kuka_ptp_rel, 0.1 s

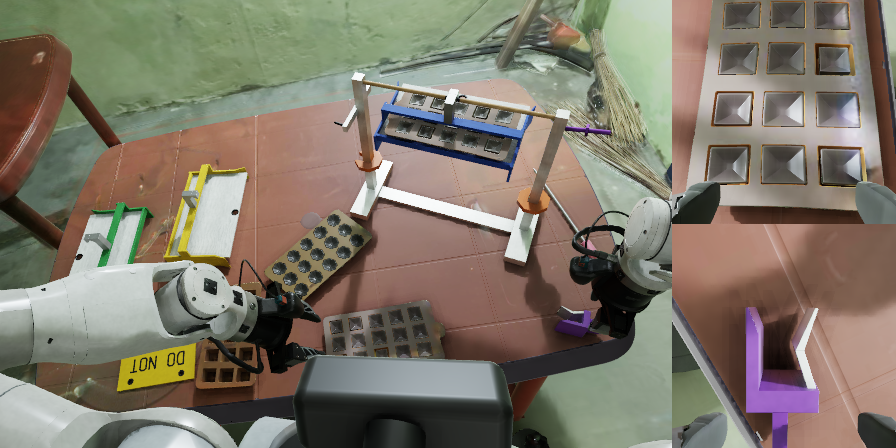R joints 50 -40 -86 -112 58 22 30, 334 -307 74, 3 9 -100, 97 -24 1, 55. L joints -55 -24 91 -129 -57 9 -20, 273 162 83, 11 -56 -82, -98 -21 0, 57. Camera -4 -11 851, 54 17 -82, 9 -99 -14

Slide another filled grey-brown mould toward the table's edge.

R: GRIP(56.3)
L: PTP_REL {A1 0.74, A2 0.01, A3 -0.31, A4 0.26, A5 0.14, A6 -0.16, A7 0.13}
L: GRIP(56.0)
